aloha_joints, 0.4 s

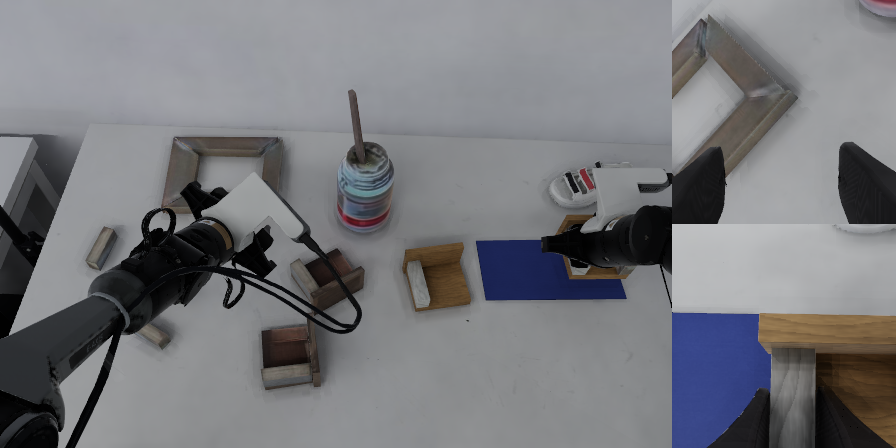R joints 3 106 -68 7 27 -7, 440 -265 72, 48 6 -87, 8 -100 -2, 17. L joints -16 98 -55 15 3 15, 439 182 106, 73 -16 -67, -55 -72 -43, 47. Camera -5 38 762, 56 3 -83, 6 -100 0
[-0.282, 1.715, -0.966, 0.269, 0.059, 0.253, 0.53, 0.057, 1.848, -1.180, 0.117, 0.477, -0.125, 0.19]

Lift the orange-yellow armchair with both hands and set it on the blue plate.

[-0.137, 1.669, -0.949, 0.092, 0.483, -0.024, 0.52, 0.052, 1.839, -1.163, 0.089, 0.446, -0.109, 0.01]
